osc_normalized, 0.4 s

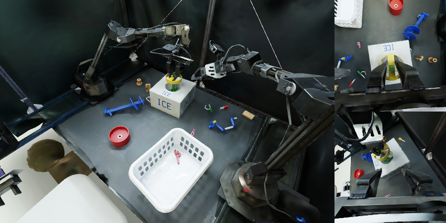R 245 -72 204, -3 79 -61, 88 -27 -39, 59. L 202 43 183, -50 -1 -87, -2 100 0, 19. Camera -345 -354 654, 54 42 -73, 62 -79 0

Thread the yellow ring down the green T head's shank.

[0.000, 0.000, 0.000, 0.000, 0.000, 0.000, -0.98, -0.005, 0.001, -0.062, -0.005, -0.005, 0.011, 1.00]
